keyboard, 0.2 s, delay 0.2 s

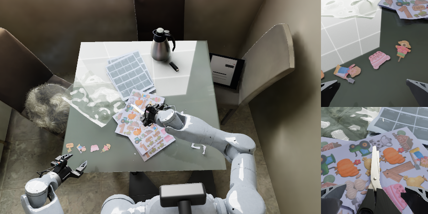R -91 1073 443, -54 69 48, 66 0 75, 69. L -425 1057 188, 28 70 65, 92 1 -40, 78. Camera 1146, -1 91 41, 100 1 0

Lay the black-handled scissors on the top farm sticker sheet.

R> a1 f1
